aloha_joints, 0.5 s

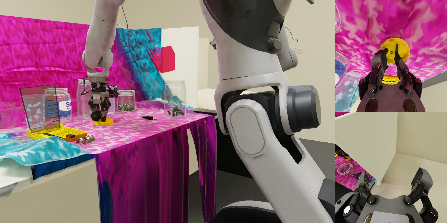R joints -96 -69 149 -117 -13 -47 73, 351 -452 340, 89 37 -28, 37 -93 -3, 121. L joints -5 -71 54 -59 7 -31 -29, 470 248 24, 0 0 -100, -97 -25 0, 17. Camera -429 1017 274, 58 -79 -19, -81 -59 0
[-0.090, -1.238, 0.943, -1.033, 0.127, -0.535, -0.509, 0.14, -1.679, -1.211, 2.604, -2.047, -0.221, -0.821, 1.275, 1.00]

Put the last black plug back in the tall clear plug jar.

[-0.222, -1.198, 0.892, -1.259, -0.108, -0.316, -0.705, 0.15, -1.679, -1.211, 2.604, -2.047, -0.221, -0.821, 1.275, 1.00]
